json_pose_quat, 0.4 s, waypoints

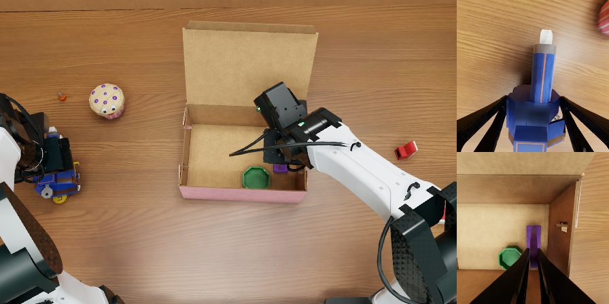R 330 -88 83, 28 -2 -96, -6 -100 0, 9. L 319 406 59, 17 3 -99, 22 -98 1, 74. Camera 23 42 902, 35 -1 -94, -3 -100 0
{"right": {"position": [0.330, -0.088, 0.083], "rotation": [0.004, 0.990, -0.031, 0.140], "gripper": 0.009}, "left": {"position": [0.319, 0.406, 0.059], "rotation": [0.005, -0.990, -0.111, -0.084], "gripper": 0.074}}

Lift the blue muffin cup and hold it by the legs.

{"right": {"position": [0.329, -0.095, 0.089], "rotation": [0.007, 0.990, -0.034, 0.138], "gripper": 0.000}, "left": {"rotation": [0.007, -0.991, -0.106, -0.083], "gripper": 0.033}}
